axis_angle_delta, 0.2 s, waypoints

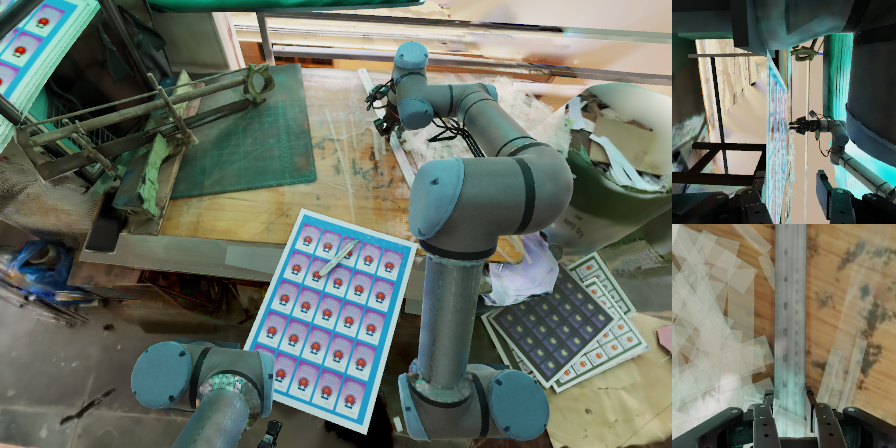R 715 -117 14, 0 0 -100, -38 93 0, 30. L -90 130 38, 96 -28 -8, 8 -2 100, 49. Camera 17 9 965, 38 2 -92, 8 -100 1

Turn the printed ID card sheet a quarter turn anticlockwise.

right position: 0.0 0.0 0.0; rotation: 0.29 0.93 -0.23 0.1; gripper: 0.0
left position: 0.5 0.0 -3.3; rotation: -0.25 -0.97 -0.08 4.7; gripper: 5.0
